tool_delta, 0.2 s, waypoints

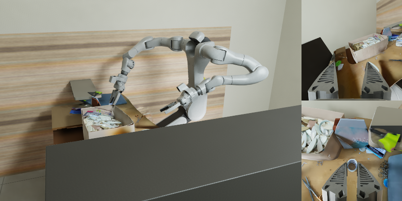R -301 731 1944, -37 89 -26, -57 0 82, 41. L 83 636 1547, -86 42 -30, -18 29 94, 118. Camera 830, 0 34 94, 100 0 0

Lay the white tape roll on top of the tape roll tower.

R498500501500500501496
